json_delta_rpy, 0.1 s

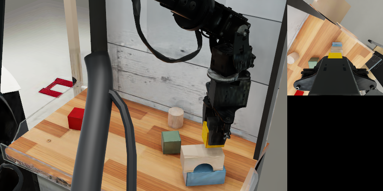R 295 -139 93, 0 1 -100, -82 -57 -1, 28. Camera -136 -258 436, 74 40 -54, 48 -88 0

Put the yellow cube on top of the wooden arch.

{"arm": {"position": {"x": 0.3, "y": 0.0, "z": -0.6}, "rotation": {"roll": 0.1, "pitch": 0.1, "yaw": 0.0}, "grip": 0.29}}
